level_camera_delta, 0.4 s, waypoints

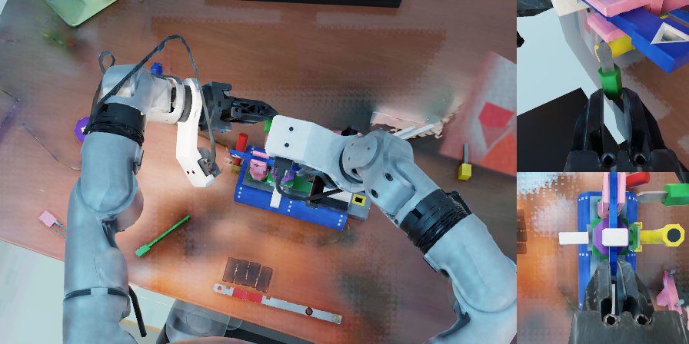R 61 850 199, -46 88 13, 27 0 96, 6. L 11 851 280, 89 46 4, -46 88 13, 16. Camera 961, 0 97 23, 100 0 0

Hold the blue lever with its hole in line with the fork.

R506500497500499500496 L500500500500500500484
